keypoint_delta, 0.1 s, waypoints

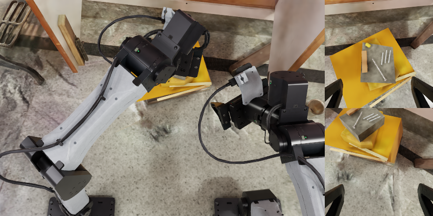R 170 621 274, -39 67 63, 85 1 52, 97. L 22 574 371, 13 77 62, 97 2 -23, 98. Camera 872, 0 93 36, 100 1 0

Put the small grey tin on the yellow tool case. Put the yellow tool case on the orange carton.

R500500500496500497504499502 L499501499505501495497502499
